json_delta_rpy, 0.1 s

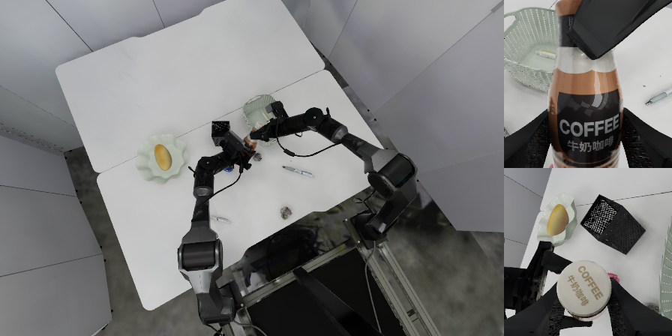R 471 -51 196, 38 73 -57, 32 -68 -66, 35. L 452 -4 144, 23 -76 -61, -93 -35 9, 56. Camera 204 111 924, 21 -12 -97, -43 -90 2

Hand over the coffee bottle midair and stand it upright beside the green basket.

{"right": {"grip": 0.00}, "left": {"position": {"x": 0.0, "y": 0.2, "z": -0.3}, "grip": 0.15}}
